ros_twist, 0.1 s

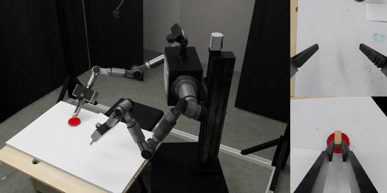R 732 -42 62, 42 60 -68, 82 -58 -1, 14. L 565 263 112, 44 -33 -84, -60 -80 0, 91. Base. Head 0 45. Camera 342 1574 1286, -3 -82 -56, -100 3 0

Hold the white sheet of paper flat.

right_twist: {linear: {x: -0.243, y: -0.016, z: -0.022}, angular: {x: -0.01, y: 0.02, z: -0.08}}
right_gripper: {position: 0.010}
left_twist: {linear: {x: 0.000, y: 0.000, z: 0.000}, angular: {x: 0.00, y: 0.00, z: 0.00}}
left_gripper: {position: 0.092}
cmd_vel: {linear: {x: 0.000, y: 0.000}, angular: {z: 0.01}}
head: {pan: 0.00, tilt: 0.00}
